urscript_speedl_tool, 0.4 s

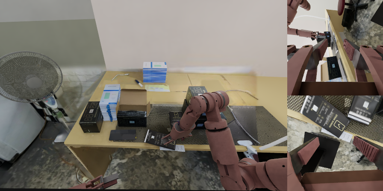R 149 598 326, -5 99 16, 95 0 31, 81. L -130 611 166, 88 25 42, -23 97 -10, 40. Base. Camera 688, -1 65 76, 100 1 0

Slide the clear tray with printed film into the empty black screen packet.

speedl(in_tool([0.000, 0.000, 0.000, 0.00, 0.00, 0.00]), a=5) # right
rq_move(0) # right
speedl(in_tool([0.000, 0.000, 0.000, 0.00, 0.00, 0.00]), a=5) # left
rq_move(130) # left
set_base([0.051, 0.011, -0.005])
